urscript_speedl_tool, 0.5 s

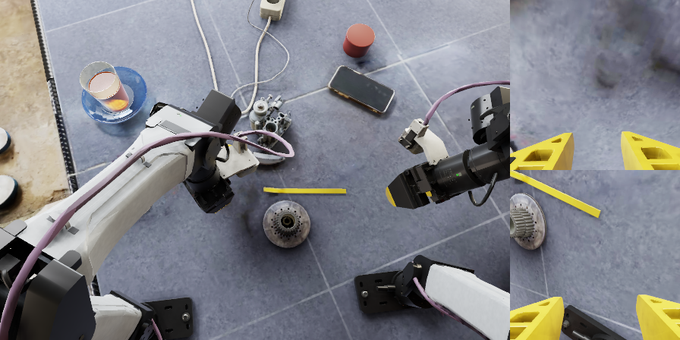R 265 582 144, -46 88 -6, 82 45 35, 49. L -84 628 153, 4 100 -8, 59 -9 -80, 32. Camera 694, 0 95 30, 100 0 0

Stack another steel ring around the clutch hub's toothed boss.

speedl(in_tool([0.000, 0.000, 0.000, 0.00, 0.00, 0.00]), a=5) # right
rq_move(124) # right
speedl(in_tool([-0.072, -0.121, -0.003, 0.08, 0.00, -0.06]), a=5) # left
rq_move(171) # left
